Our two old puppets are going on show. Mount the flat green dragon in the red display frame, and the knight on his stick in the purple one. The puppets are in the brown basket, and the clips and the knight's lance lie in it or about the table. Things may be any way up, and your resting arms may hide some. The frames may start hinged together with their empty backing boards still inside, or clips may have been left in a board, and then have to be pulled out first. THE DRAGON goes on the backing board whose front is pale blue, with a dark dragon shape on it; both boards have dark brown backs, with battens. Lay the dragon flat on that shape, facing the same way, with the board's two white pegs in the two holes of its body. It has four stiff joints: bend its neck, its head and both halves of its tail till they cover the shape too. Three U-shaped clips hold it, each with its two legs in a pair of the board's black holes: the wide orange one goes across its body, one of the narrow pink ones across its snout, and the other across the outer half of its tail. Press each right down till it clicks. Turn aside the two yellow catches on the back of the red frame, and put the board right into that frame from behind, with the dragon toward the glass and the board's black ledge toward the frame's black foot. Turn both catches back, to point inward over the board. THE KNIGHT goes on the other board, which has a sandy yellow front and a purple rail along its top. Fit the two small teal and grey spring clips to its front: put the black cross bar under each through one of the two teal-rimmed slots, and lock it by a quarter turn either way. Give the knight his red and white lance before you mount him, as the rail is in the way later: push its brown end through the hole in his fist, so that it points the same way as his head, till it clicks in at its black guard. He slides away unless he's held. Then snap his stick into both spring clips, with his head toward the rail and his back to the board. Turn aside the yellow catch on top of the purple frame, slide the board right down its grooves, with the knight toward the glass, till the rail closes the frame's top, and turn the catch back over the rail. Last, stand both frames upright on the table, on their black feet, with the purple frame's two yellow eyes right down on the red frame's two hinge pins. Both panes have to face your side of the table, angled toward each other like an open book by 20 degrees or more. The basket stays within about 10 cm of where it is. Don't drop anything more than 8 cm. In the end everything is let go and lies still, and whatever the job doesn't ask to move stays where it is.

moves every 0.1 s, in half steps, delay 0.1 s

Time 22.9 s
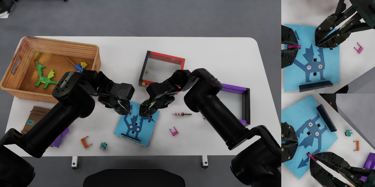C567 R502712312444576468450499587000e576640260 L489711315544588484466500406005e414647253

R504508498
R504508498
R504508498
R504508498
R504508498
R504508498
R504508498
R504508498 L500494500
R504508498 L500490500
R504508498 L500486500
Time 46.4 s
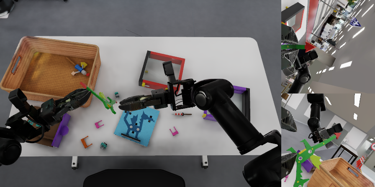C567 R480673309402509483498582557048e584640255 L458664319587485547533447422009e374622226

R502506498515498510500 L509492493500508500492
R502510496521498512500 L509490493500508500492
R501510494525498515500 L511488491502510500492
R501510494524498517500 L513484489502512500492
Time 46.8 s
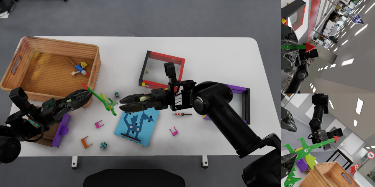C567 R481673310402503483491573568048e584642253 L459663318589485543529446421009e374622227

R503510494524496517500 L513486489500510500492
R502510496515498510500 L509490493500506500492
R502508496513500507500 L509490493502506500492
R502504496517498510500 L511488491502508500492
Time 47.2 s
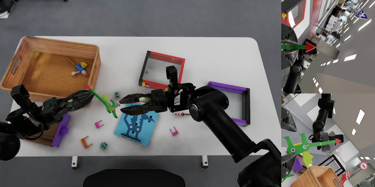C567 R481674309402496481483561578048e581645251 L461661316591485538524447419009e374621228

R500508496515498510500 L509488493500508500492
R500508498515498510500 L509490495500508500492
R502508496515498510500 L509490495502508500492
R502506498511500507500 L507490495
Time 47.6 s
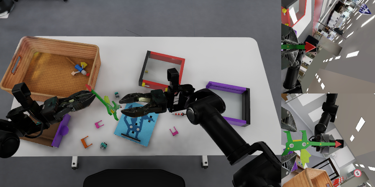C567 R481675308403491479478550584048e579647250 L463660314593485533520446418009e374621229

R502506498508500505500 L504494496
L502496498
hold
hold
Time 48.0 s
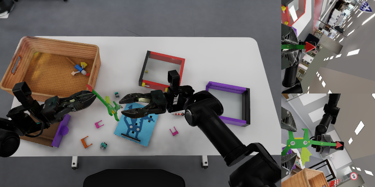C567 R481676308403489479476545586048e577647250 L464659314594485531519447417009e374620229

hold
R492500497504498500489
R482502496506498499489
R482500498506498499491
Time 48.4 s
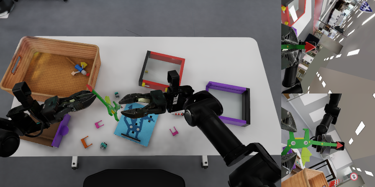C567 R480676308403490478476544586044e576648250 L464659314594485531519447417009e374620229

R484498498
R486498499
R488498497
R486498497
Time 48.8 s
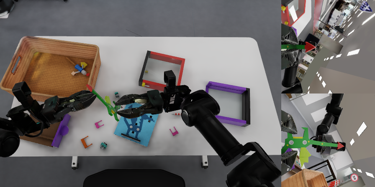C567 R477676308403490478476542587038e575648251 L464659314594485531519447417009e374620229

R484498496
R486500497
R492500497500500500463
R498502498500500500463
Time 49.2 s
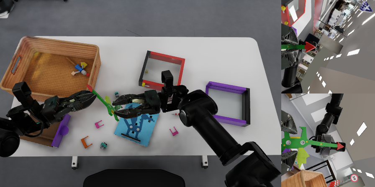C567 R475675307403490478476542587033e574648251 L464659314594485531519447417009e374620229

R500502498500500500472
R500502498500500500474
R500502498500500500474
R500502500500500500474
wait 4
L500500500500502500514
L500500500500502500514
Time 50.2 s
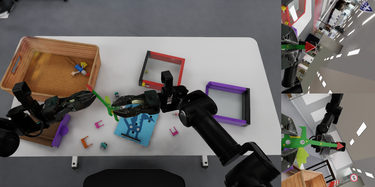C567 R475675307403490478476542587028e574648251 L464659314594485531519447417010e374620229

L500500502500500500512
L500502500498500500505
hold
hold
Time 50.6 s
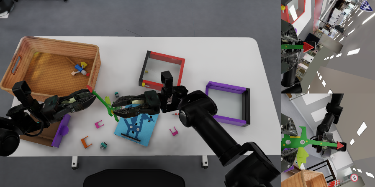C567 R475676307403490478476542587028e574648251 L464658314594485531518447417021e374620229

hold
hold
L473506491
L447510483
L435514483501498512500
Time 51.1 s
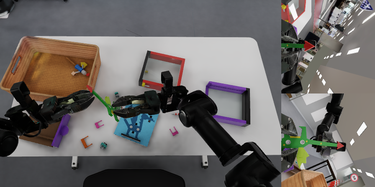C567 R475676307403490478476542587028e574648251 L461659312594484530517447417021e373619228

L440512482502498520500
R504506496501502492490 L451506485503500528500
R509516495504504482490 L465506486501502534500
R521528492509506473490 L471500489502502536500
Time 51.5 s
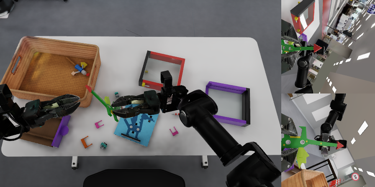C567 R475676307402494479478543588028e576648250 L450662309595500530526451417021e368609225

R523534488511508467490 L471498491504502537500
R523534486512508465490 L473500491502502536500
R524534482512508465490 L473500491502502536500
R524534484512508465490 L473500491502502536500
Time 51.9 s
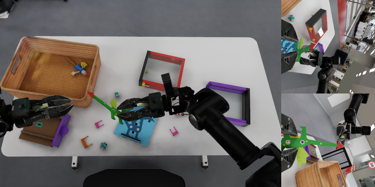C567 R479683306403519486494539592028e587644247 L443663307592525530538461416021e365595221

R524536484512508465490 L471500491502502536500
R524534484512508465490 L471498491502502536500
R524532484512508463490 L471498491502502536500
R523532486512508463490 L473498489502504536500
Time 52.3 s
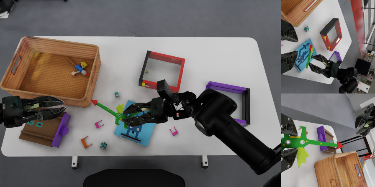C567 R484691303411544495510532594028e596640244 L437664305582549529546473416021e365583218

R523528488512508465490 L473500489502504536500
R523530488512508465490 L473498491503502534500e509446493
R523530488514508465490 L473498491502502536500e511446495
R521528490511506467490 L475504489501504532500
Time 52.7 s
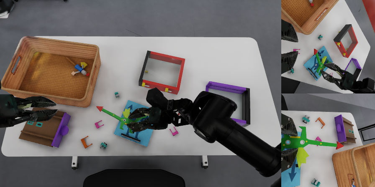C567 R489698301425566505524520595028e598637244 L430665303567569529551487415021e366573215

R519526490509506471490 L483500490502504524500
R511514495508504479490e482514502 L486500495502500518500
R507512495508504483490e482516500 L492500495501500514500
R507512495506504484490 L494500495501502510500
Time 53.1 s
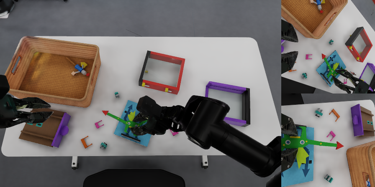C567 R494703300440579512531508595028e596639246 L426665302554579529551496414021e367568214

R507512493503502486490 L494500497501502508500
R504510496505502488490 L494502497499500508500
R506510499505504488490
R506510497505504488490
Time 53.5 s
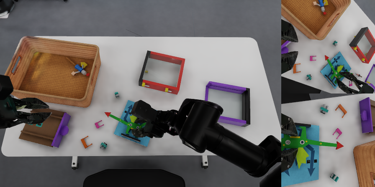C567 R495706299449584516533502594028e593641247 L425666301550582529551499414021e367567214

R504510496503502490490
R502506498
hold
R502500504
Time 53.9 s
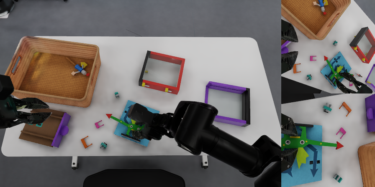C567 R496707298453587518534499594028e591642247 L425666301550582529551499414021e367567214

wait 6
R500506502
R498512502
R496514502500502502490
R494510499
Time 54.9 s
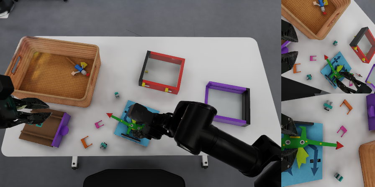C567 R496709299454587519535498594028e590642247 L425666301550582529551499414021e367567214

R498512496
R498514498
R500514496
R500508496e506494505
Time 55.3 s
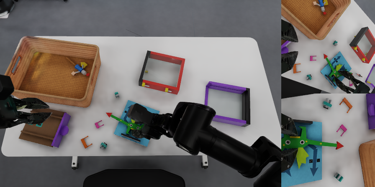C567 R495710300453586520536498593028e590642247 L425666301550582529551499414021e367567214

R503506494e506492505
R504504496
hold
hold
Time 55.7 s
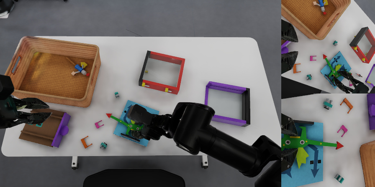C567 R495711299453586519536498593028e591642247 L425666301550582529551499414021e367567214

R502508498
R502514500
R502510498
R502504498
R502504498
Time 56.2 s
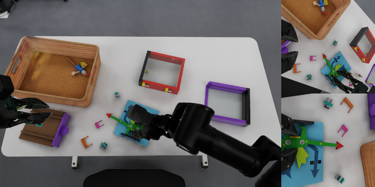C567 R495712299453586519536498593028e591642247 L425666301550582529551499414021e367567214

R502504498
R502504498
R502504498
R502504498
R502504498
R502504498
R502504498
R502504498
R502504498
R502504498
R500502500 L512508499504508500479
R500500500 L524518498506516503479
R500500500500500500514 L541526494508524501485
R500500500500500500511 L547530495510528501500
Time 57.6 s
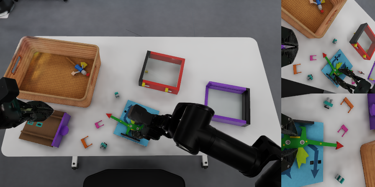C567 R495712299453586519535498593028e591642247 L427668301550582528544503410001e367570216

R515478495500498500509 L553536495510532501500
R529452493500496500500 L557536496510534503500
R535456508501484494500 L557536496512534503500
R534472522501472490500 L557538498512534503500
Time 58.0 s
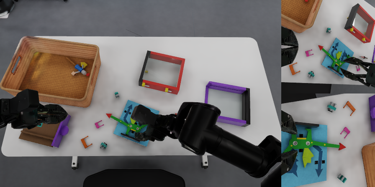C567 R499708297454587516532499595037e594638248 L438675301554582522521512403000e365582220

R537488530503468486489 L559538494510536501500
R541494528501466486489 L555538497512534501500
R540496526499466486491 L554538499512532501500
R543496529502466484500 L557540496510534503500
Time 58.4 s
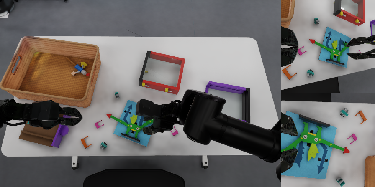C567 R506706301458591506509498600029e598626257 L449683300556581515495521402000e366599224

R542496526501466486500 L557538498512534503500
R542496526499466486500 L556536500512534501500
R540498526499468486500 L555538497512534503500
R537496528501468486500 L552538499512534503500
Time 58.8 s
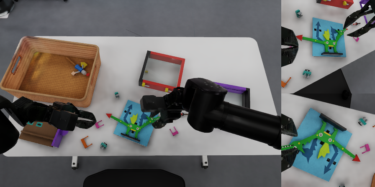C567 R515706306467594496484499599027e599617263 L460691299557582507471528409000e371615228

R526496521501474488500 L555538497512534503500
R520496518501480492500 L552540499512534503500e542560526
R507496509500488496500 L551536497510532503500e544554527
R502496504 L542532498510526503500
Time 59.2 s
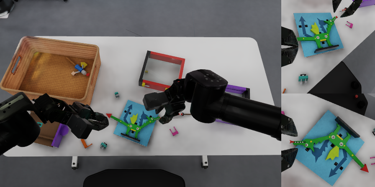C567 R521706309476597491468501595027e598612266 L471699298555583500448535422000e379627234

R492496499 L532524501508522503500
R492496499 L526520499506518503500
R494496501 L522518502506514503500
R494496501 L518516500504512502500
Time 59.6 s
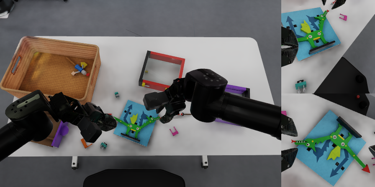C567 R521706310476597491467501594027e598612267 L477704298554584497437538432000e384632238

R496498500 L514512499502510502500
L512510499502508500500
L512508501504508500500
L512510501504508502500
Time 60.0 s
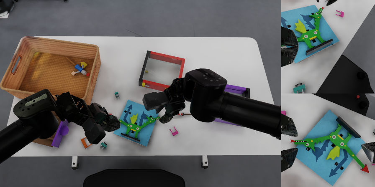C567 R521706310476597491467501594027e598612267 L480706297553585495432539438000e387634241

L514508499502508500500
L508506499502506500500
L502504502
hold
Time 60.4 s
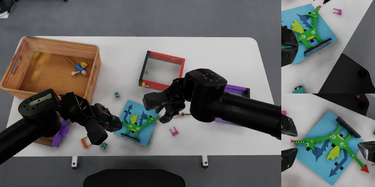C567 R521706310476597491467501594027e598612267 L482708297552585494429539441000e389635242

hold
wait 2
R496514498 L500506500
R492524495500502500500 L500510498
R493528491500504500500 L500510498
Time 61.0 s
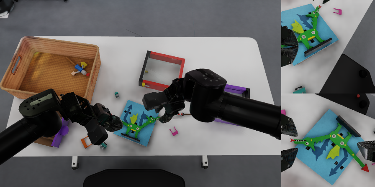C567 R520707310476597492467500594027e598612267 L482708298552585495429540442000e389636242

R497520492 L502506498
R497518494 L502508496
R496518498 L500510496
R496518496 L500512496
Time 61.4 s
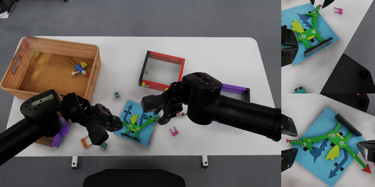C567 R519710309476597492468500595027e596614267 L482710298552585495429540442000e389636242

R496514496 L500510496
R498508498500500500474 L502512496502498500500
R500506498500500500474 L500514496
R500504498500500500482 L501512494
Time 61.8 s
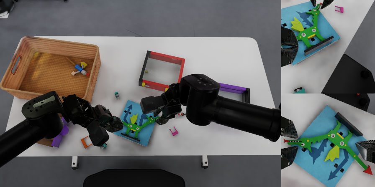C567 R519712309476597492468500595015e596615267 L483712298552585496430540442000e390636242

R500504498500500500491 L500506496
R500504498500500500491 L498506496
R500504498498500500491 L498506496
R502504498 L498506496
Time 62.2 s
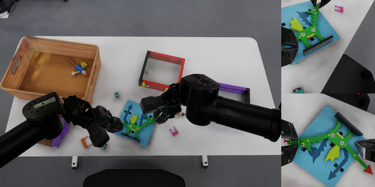C567 R519712309476597492468499595011e596615267 L483712297552585497430541442000e390637241

R502502496 L498506496
R500502496 L498504496
L498504496
L498504496
L498504496
L498504496
L498504496
L498504496
L498504496
R498500500500512500491 L498504496
R496498502500522500491 L498504496
